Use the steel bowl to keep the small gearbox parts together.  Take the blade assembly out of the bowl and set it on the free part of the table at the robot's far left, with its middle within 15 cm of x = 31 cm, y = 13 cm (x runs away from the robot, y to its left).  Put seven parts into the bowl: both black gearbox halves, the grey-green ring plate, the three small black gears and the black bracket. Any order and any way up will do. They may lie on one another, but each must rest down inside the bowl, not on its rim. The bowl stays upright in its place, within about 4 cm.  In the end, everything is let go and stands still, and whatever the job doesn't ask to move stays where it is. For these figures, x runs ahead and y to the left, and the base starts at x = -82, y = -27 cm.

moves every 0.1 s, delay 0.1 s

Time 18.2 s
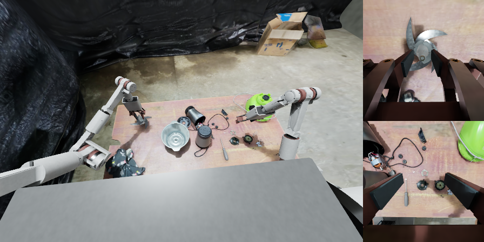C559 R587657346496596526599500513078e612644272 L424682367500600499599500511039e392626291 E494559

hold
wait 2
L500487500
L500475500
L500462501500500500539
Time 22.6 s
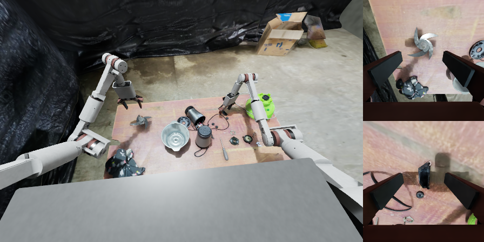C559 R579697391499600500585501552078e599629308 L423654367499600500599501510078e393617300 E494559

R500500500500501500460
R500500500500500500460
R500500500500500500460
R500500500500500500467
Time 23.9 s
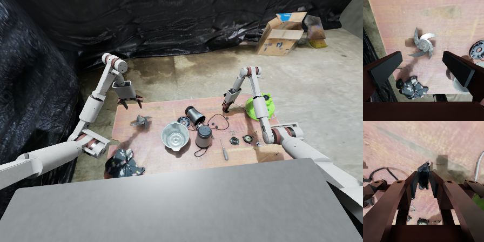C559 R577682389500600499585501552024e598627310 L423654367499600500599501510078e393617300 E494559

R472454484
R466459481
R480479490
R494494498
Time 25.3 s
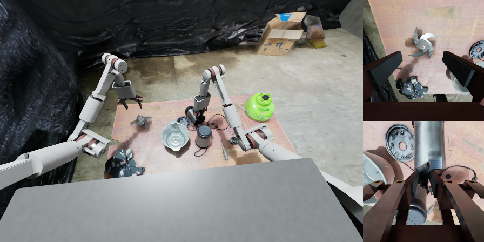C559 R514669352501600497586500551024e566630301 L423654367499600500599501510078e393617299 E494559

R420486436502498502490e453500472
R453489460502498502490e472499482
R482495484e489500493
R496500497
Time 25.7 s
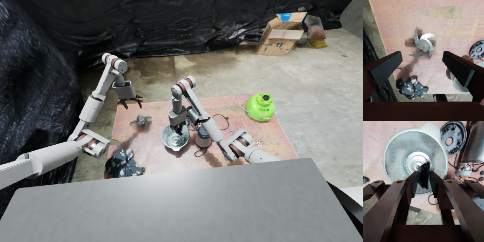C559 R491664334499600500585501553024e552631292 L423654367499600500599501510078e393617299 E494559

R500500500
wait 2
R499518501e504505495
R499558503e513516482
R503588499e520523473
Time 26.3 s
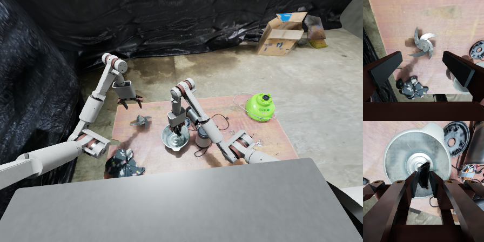C559 R490675335498600501585501552023e554633289 L423654367499600500599501510078e393617300 E494559

R508575493e517518477
R506534494e508508489
R502507498
hold
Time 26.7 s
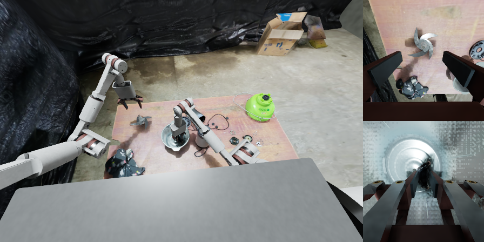C559 R492695333500600499585500552023e558638283 L423654367499600500599501510078e393617300 E494559

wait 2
R500500500500500500514
R500500500500500500509
R500500500500500500507
hold
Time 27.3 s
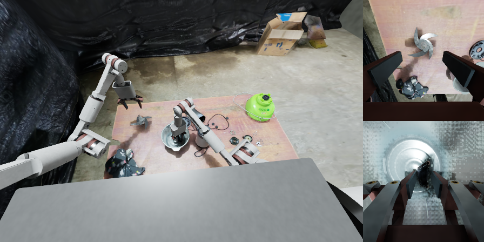C559 R492695333500600499585500552032e558638283 L423654367499600500599501510078e393617300 E494559

hold
hold
R500485501
R500470500
R499460501
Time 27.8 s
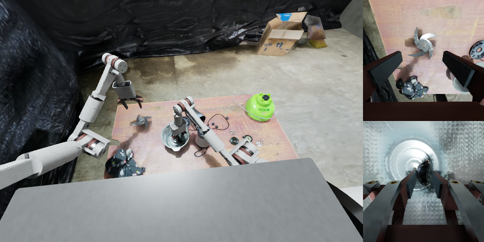C559 R493689333500600499585500552032e558637285 L423654367499600500599501510078e393617300 E494559

R499454501e497488522
R499453502500500500530e498486526
R500452504501500500530
R511451504500501501520
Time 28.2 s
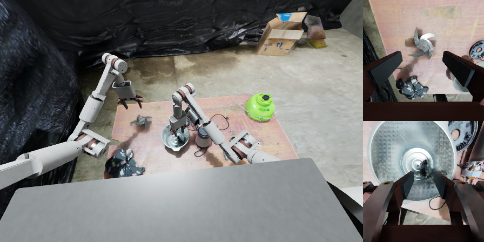C559 R493669333501600499585500552057e556632293 L423654367499600500599501510078e393617299 E494559

R521451504500500501505
R532454507e516488527
R538459508e522489528
R544464510
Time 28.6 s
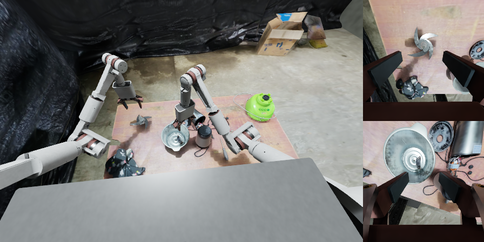C559 R505649335500600498585501553061e560627303 L423654367499600500599501510078e393617299 E494559

R546466509
R547467509
R545468509
R526481506
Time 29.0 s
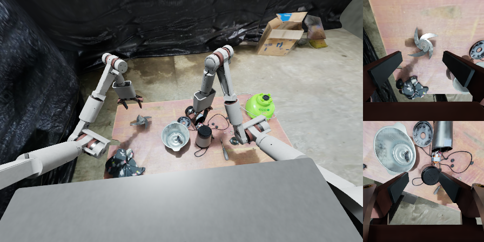C559 R523637338500600498585501553061e567624310 L423654367499600500599501510078e393617300 E494559

R507495503
hold
hold
R504507503e507503498
R518526512499500501500e526512493
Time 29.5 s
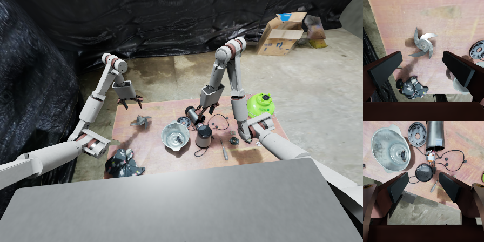C559 R527634340499600500585501552061e575624311 L423654367499600500599501510078e393617299 E494559

R539549520e552522484
R560566522498501501500e574527473
R577575517e586525463
R591578510e593519453
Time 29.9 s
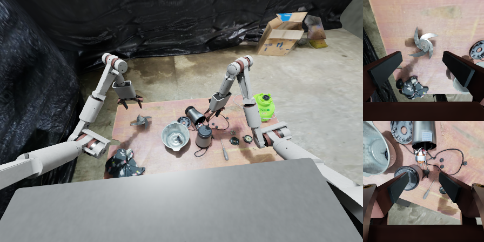C559 R549659349496600499585504553061e599631302 L423654367499600500599501510078e393617300 E494559

R594570501500502498500e588509449
R590558494500502497500e578500450
R573541490500500497500e558494460
R547524492e537494474
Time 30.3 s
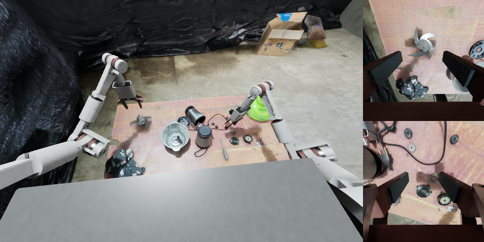C559 R584684349498600500585502552061e628634285 L424654367499600500599501510078e393617300 E494559

R519509495e514497490
R504501499
hold
hold
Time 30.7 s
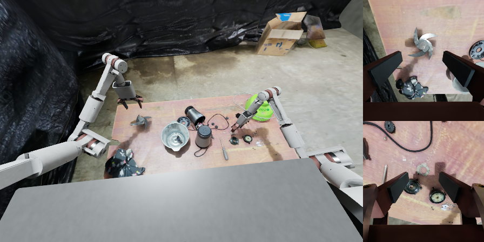C559 R589686348499600499585501552061e635633280 L423654367499600500599501510078e393617300 E494559

hold
R499513500e498503496
R498535500e496507489
R498540497e496507488
R499520496e498503494
R500505499
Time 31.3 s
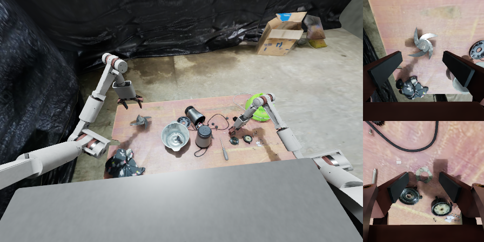C559 R588698348499600499585502552061e634635277 L423654367499600500599501510078e393617300 E494559

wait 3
R500501499
hold
R500502499
R500503499
R500503499
R500502499
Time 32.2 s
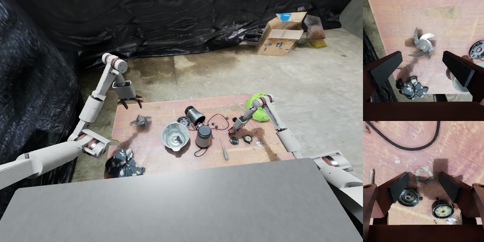C559 R588699348499600500585501552061e634635276 L423654367499600500599501510078e393617300 E494559

R500502499
R500503500
R500503500
R500502500
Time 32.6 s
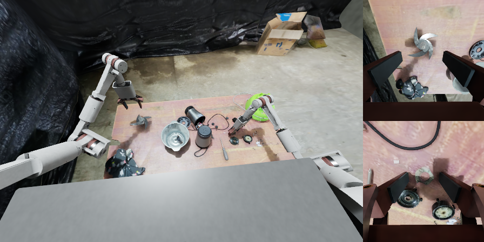C559 R588699348499600500585501552061e634635276 L423654367499600500599501510078e393617300 E494559

R500502499
R500503499
R500503500
R500500500
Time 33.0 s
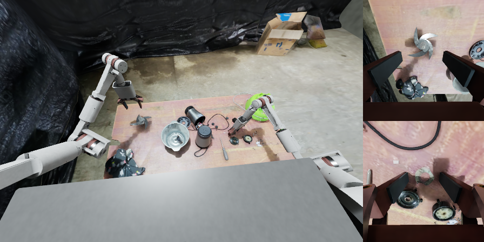C559 R588700348498600500586502552063e634635276 L423654367499600500599501510078e393617300 E494559

hold
R500500500
R500499499
R500500499
R500498500500501500460
R500495500500501500460
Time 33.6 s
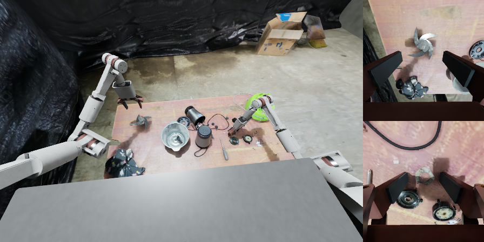C559 R589699349499600500586500552053e634635276 L423654367499600500599501510078e393617300 E494559

R499497500500500500460
R498500498500500500464
R500487499500500500464
R500475499500500500464
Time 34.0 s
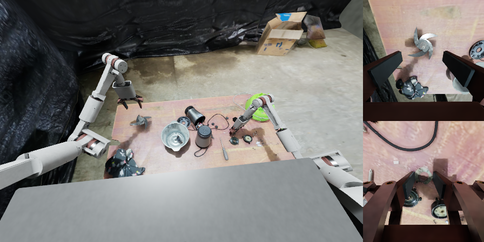C559 R588698348499600499585501552038e634635277 L423654367499600500599501510078e393617300 E494559

R499468501
R500464501
R489457501500492500490
R477452500500485500490
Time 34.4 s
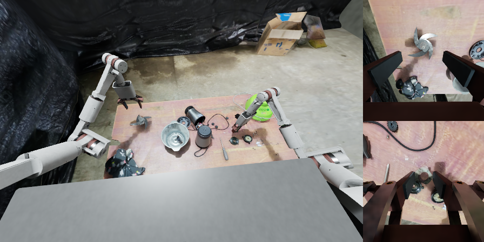C559 R587681347500600498583501556038e633633284 L423654367499600500599501510078e393617300 E494559

R466454500501482501490
R460459498501482500490
R455463497501483500490
R452465498501483500490
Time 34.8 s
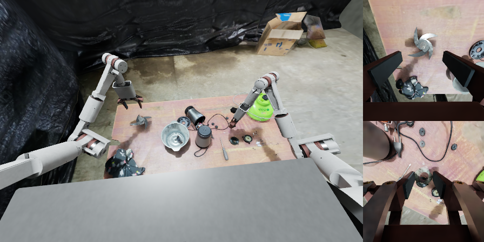C559 R571663345500600499566501575038e624629297 L423654367499600500599501510078e393617300 E494559

R451466497501490500490
R451467497
R450467496
R451467496
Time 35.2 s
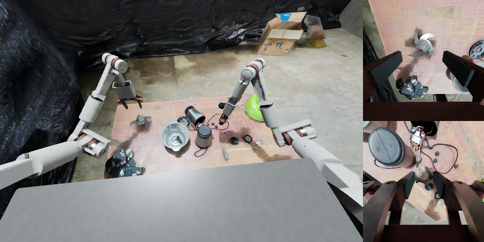C559 R551649343500600499559501581038e608626309 L423654367499600500599501510078e393617299 E494559

R471480498
R491494500
hold
hold
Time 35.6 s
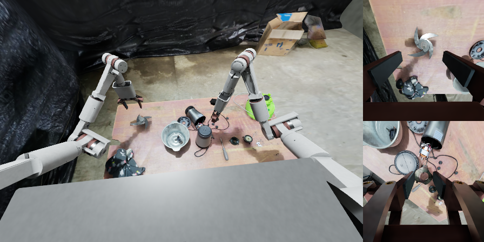C559 R544644343499600500558501581038e596624314 L423654367499600500599501510078e393617300 E494559

hold
R491504501500500501490e494502499
R466513503498501502490e476504497
R436525502497502502490e453506495
R413533498497501502490e436507490
R403537491e428505484
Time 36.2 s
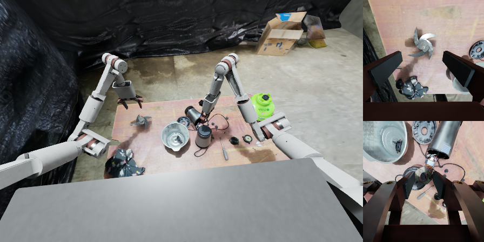C559 R520653344497600497561504579038e581625311 L423654367499600500599501510078e393617299 E494559

R404536483500498499490e427501479
R414532477501497498490e434498477
R434524479502497498490e449496479
R461514485e469496486
